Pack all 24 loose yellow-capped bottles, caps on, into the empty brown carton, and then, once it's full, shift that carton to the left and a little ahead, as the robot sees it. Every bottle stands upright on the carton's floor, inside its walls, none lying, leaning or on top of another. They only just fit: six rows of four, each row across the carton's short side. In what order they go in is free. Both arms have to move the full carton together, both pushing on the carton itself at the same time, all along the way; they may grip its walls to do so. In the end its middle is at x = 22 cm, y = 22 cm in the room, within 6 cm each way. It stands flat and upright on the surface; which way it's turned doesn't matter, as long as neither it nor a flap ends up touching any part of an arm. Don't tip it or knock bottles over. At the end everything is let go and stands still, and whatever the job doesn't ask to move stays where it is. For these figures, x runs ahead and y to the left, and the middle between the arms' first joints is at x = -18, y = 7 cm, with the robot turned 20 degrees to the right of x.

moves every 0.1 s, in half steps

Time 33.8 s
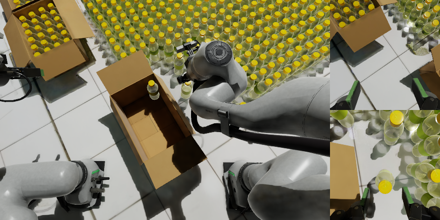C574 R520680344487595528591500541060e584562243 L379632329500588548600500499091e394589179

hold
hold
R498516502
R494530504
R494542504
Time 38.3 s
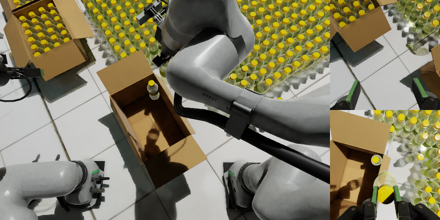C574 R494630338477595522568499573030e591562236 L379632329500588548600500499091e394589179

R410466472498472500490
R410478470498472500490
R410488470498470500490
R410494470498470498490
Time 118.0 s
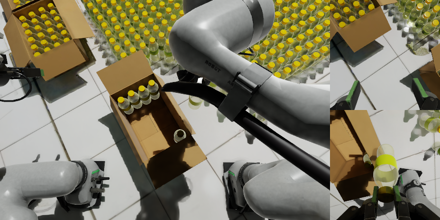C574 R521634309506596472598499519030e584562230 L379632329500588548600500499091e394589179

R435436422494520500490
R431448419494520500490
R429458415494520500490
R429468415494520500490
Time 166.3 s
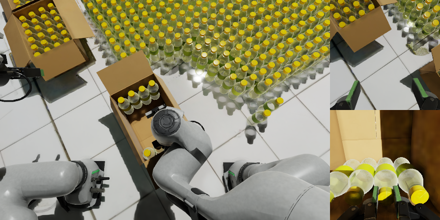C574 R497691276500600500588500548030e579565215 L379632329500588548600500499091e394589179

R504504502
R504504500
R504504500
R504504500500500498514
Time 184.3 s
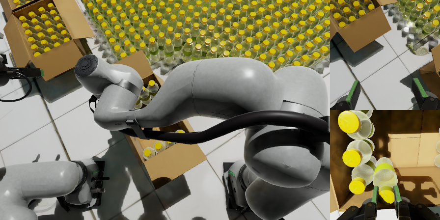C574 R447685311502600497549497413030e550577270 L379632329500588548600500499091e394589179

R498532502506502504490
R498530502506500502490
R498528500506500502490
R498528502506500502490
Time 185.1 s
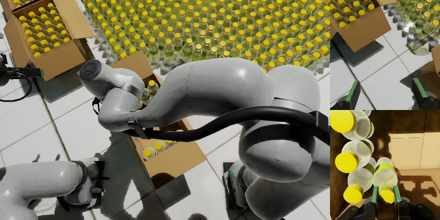C574 R447690311501600497548497413030e549578272 L379632329500588548600500499091e394589179

R498510502506500502490
R498510502506500502490
R498510502
R498508502
R500508502
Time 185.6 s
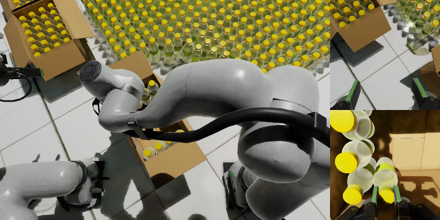C574 R447691311502600498549498413030e549578272 L379632329500588548600500499091e394589179

R500506500
R500506500
R500506500
R500506500
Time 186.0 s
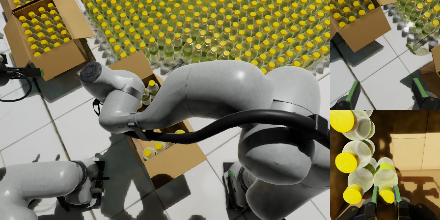C574 R447691311501600499549499413030e549578271 L379632329500588548600500499091e394589179

R500506500
R500506500
R500506500
R500506500
R500506500500500502514
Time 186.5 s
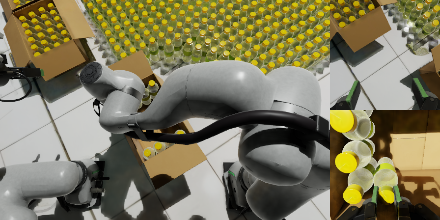C574 R447691311501600500548499413030e549578271 L379632329500588548600500499091e394589179

R500506500500500502508
R500506500500500502508
R504506498
R506506496
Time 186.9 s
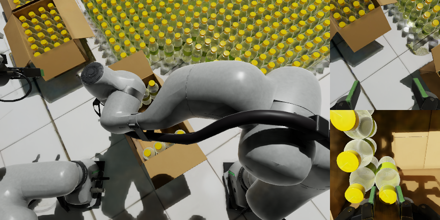C574 R446691311499600500548500412037e549578271 L379632329500588548600500499091e394589179

R506504496
R504502498
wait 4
R504482500
R506464500
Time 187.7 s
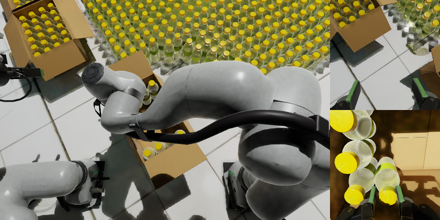C574 R447691311500600500548500412037e549577270 L379632329500588548600500499091e394589179

R512432505
R518402507
R531396520498502498500
R542404531498504500500
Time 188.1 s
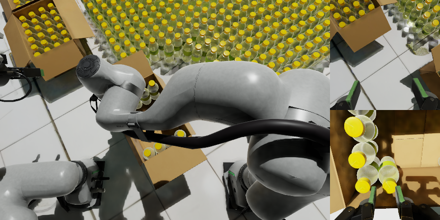C574 R448681313500600502547502411038e552575267 L379632329500588548600500499091e394589179

R559434544496504500500
R571460553494506500500
R579482555494506498522
R583492555494506498522
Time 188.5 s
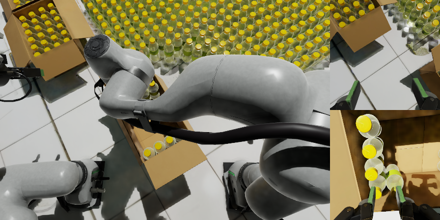C574 R457674323499600502542502409044e557572265 L379632329500588548600500499091e394589179

R583496551494504498520
R581494549494504500511
R579494547496504500500
R579492547496504500500
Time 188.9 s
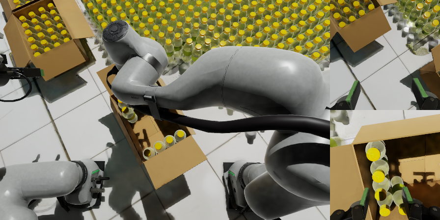C574 R468674333500600501538501407060e560571266 L379632329500588548600500499091e394589179

R577494549496504500500
R575494549496506502500
R575494551496506502500
R575496551496506502500
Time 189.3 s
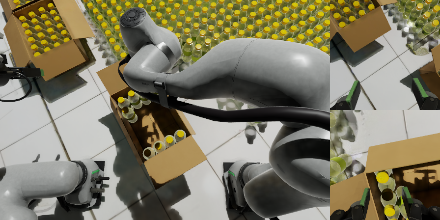C574 R479674342501600501533500406060e563570266 L379632329500588548600500499091e394589179

R573496551498504502500
R571496551498504502500
R571496551498504504500
R569496550496504504500
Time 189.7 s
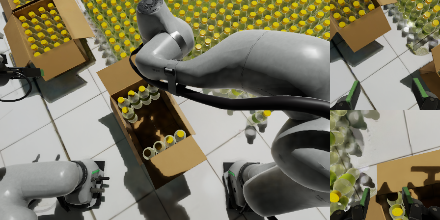C574 R490674352502600501529500404060e565569267 L379632329500588548600500499091e394589179

R569496552496504504500
R567496552498504504500
R565496554498506504500
R563496556498506504500
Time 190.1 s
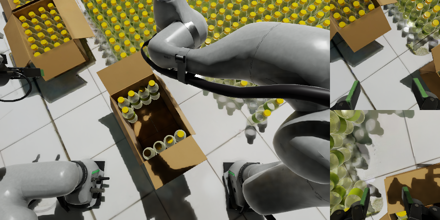C574 R502674360502600501524500403060e568570269 L379632329500588548600500499091e394589179

R560496560498504504500
R558496562498504504500
R558500564496504506500
R556506566496504506500
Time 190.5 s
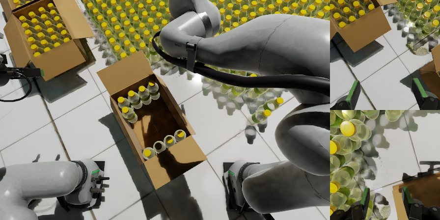C574 R513673369502600502519501402060e570570270 L379632329500588548600500499091e394589179

R556510568496504506500
R554514570496504504500
R552518571496504504500
R550522569496504504500
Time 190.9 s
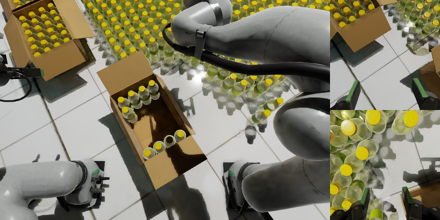C574 R524674378502600502515502401060e571571274 L379632329500588548600500499091e394589179

R533518552494502504500
R527520548494502504500
R523520542496502504500
R524518540496500504500
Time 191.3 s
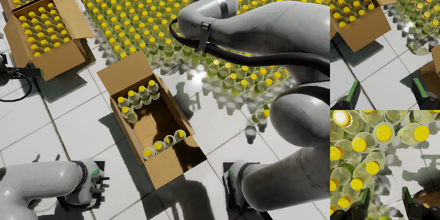C574 R530677385502600502511501401060e572574278 L379632329500588548600500499091e394589179

R514514529496498504500
R510514529496500506500
R508514527496500506500
R508514525496500506500
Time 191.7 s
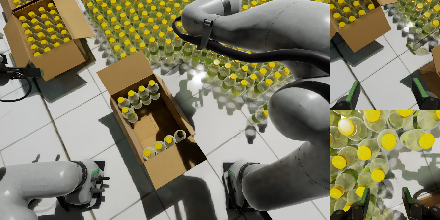C574 R533678388502600501509501400060e572575280 L379632329500588548600500499091e394589179

R505512520496500504500
R503514518496500504500
R501516518496498504500
R501518518496498504500
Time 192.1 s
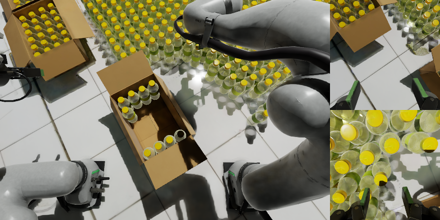C574 R535679390502600501508501400060e572576282 L379632329500588548600500499091e394589179

R503518520496500504500
R503516518496498504500
R499512516496498506500
R495510512498498506500
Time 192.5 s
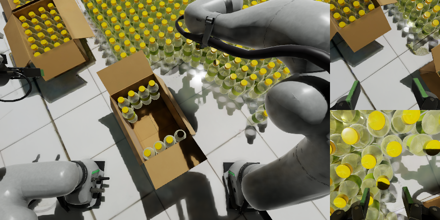C574 R536680391502600501507501400060e572576283 L379632329500588548600500499091e394589179

R493508510498496506500
R491506509498496504500
R491506509498496504500
R494506508
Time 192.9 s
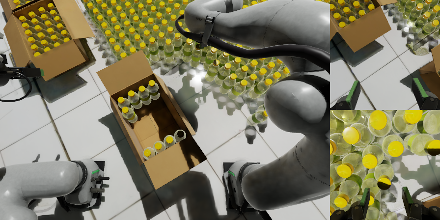C574 R536681392501600501507501400060e572577284 L379632329500588548600500499091e394589179

R494506506
R496504502
hold
R498498498
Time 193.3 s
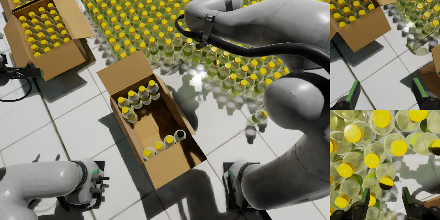C574 R535682393500600500508500400060e573578285 L379632329500588548600500499091e394589179

R500498496
R500498496
R502498494
R502498494
R502498494
R502498496
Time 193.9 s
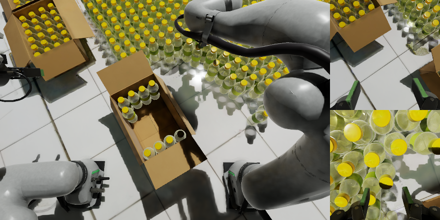C574 R535682392500600500508500400060e573578285 L379632329500588548600500499091e394589179

R502498496
hold
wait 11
R500516502
R498530504
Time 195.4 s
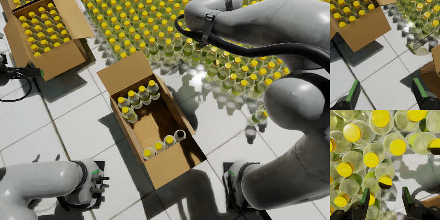C574 R535682392500600499508499400060e573578285 L379632329500588548600500499091e394589179

R498540504
R497548508
R495548512
R495546516
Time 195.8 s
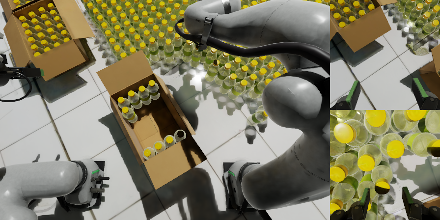C574 R535686391500600498508498400060e572579286 L379632329500588548600500499091e394589179

R495542516
R495540516
R497536516
R497532516
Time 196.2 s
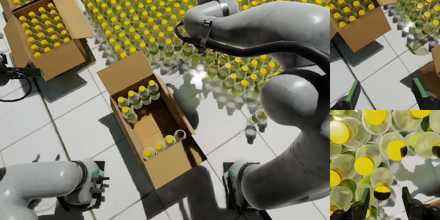C574 R535690390500600497508497400060e572580287 L379632329500588548600500499091e394589179

R497526516
R497520514
R497516514506500500460
R497514516506500500460
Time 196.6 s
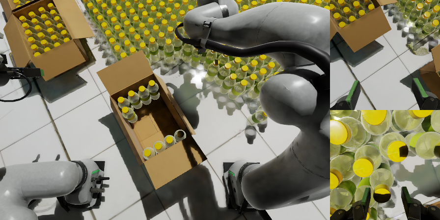C574 R535691390500600497508497400053e572580288 L379632329500588548600500499091e394589179

R497514516506500500460
R497514514504500500460
R497514512504500500461
R498512506502500500470
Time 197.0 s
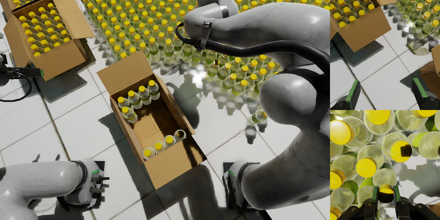C574 R535691392500600499508499400030e572580288 L379632329500588548600500499091e394589179

R498512506502500500470
R498512504500500500470
R498512504
R498512504
R498512504
R498512504
R498494498
R497476492
R487448477500496500490
R476420464500492500490
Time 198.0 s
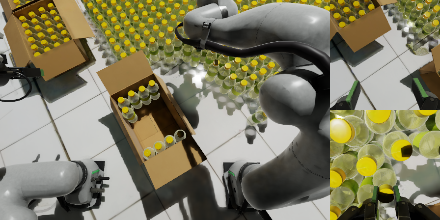C574 R534691392500600500509500400030e572579287 L379632329500588548600500499091e394589179

R460384439500490500490
R445356418500486500490
R457376427500490500490
R451376415498490500490
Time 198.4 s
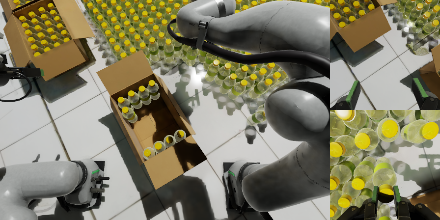C574 R527677385500600501515501401030e571575279 L379632329500588548600500499091e394589179

R450382405496490500490
R438376396496488500490
R431366389498488502490
R451394413498492502490
